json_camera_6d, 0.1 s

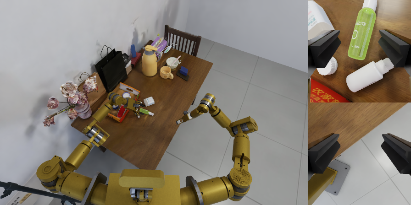R 214 149 1340, -18 31 93, 92 -29 27, 64. L -96 66 1504, 53 29 80, -12 96 -27, 60. Camera 1334, 1 -55 -83
{"right": {"position": [0.214, 0.149, 1.340], "rotation": [-0.355, -0.906, 0.230, 0.918, -0.291, 0.271], "gripper": 0.064}, "left": {"position": [-0.096, 0.066, 1.504], "rotation": [0.842, -0.045, -0.537, -0.121, 0.955, -0.270], "gripper": 0.060}}

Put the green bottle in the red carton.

{"right": {"position": [0.214, 0.149, 1.340], "rotation": [-0.355, -0.906, 0.230, 0.918, -0.291, 0.271], "gripper": 0.064}, "left": {"position": [-0.096, 0.066, 1.505], "rotation": [0.843, -0.044, -0.536, -0.121, 0.955, -0.269], "gripper": 0.061}}
